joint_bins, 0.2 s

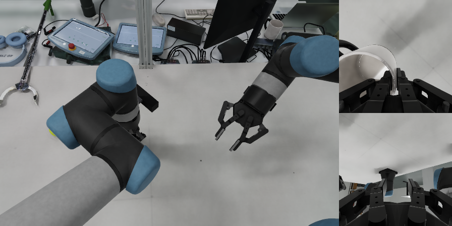R joints -196 -76 88 -52 -67 16, 424 -210 289, -57 57 -59, -69 -72 -3, 38. L joints -223 -79 102 -113 -90 3, 489 61 198, 1 1 -100, -72 -69 -1, 7. Camera 192 -18 827, 51 -6 -86, -5 -100 4

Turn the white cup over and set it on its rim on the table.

136 167 100 172 149 106 115 121 118 124 141 129 158 0
